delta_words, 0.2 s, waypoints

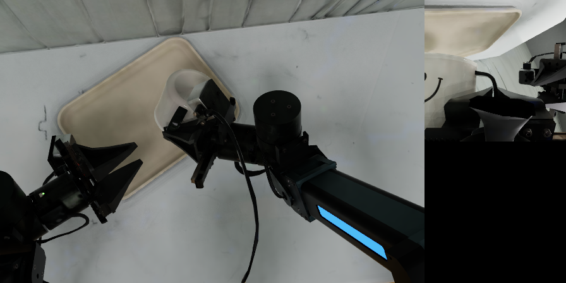R -66 625 189, -94 27 21, -32 -43 -85, 7. L -116 584 141, 79 19 58, 9 90 -42, 37. Camera 759, 0 96 27, 100 0 0

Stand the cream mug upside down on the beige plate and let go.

R left 20 down 40 away 10 tipaway 14 ccw 10 tipright 13 close 7 L left 6 down 10 near 6 tipaway 8 ccw 2 tipleft 9 open 1
